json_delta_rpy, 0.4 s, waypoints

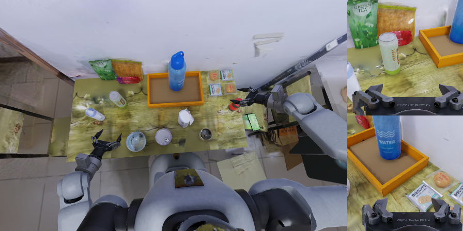R 455 -346 195, 50 54 -68, 73 -68 0, 81. L 300 349 191, 78 -21 -59, -27 -96 -2, 102. Camera 160 34 957, 25 -3 -97, -8 -100 1

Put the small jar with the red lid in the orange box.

{"right": {"position": {"x": -50.3, "y": -93.8, "z": -72.0}, "rotation": {"roll": -5.0, "pitch": 4.3, "yaw": -2.1}, "grip": 0.79}}
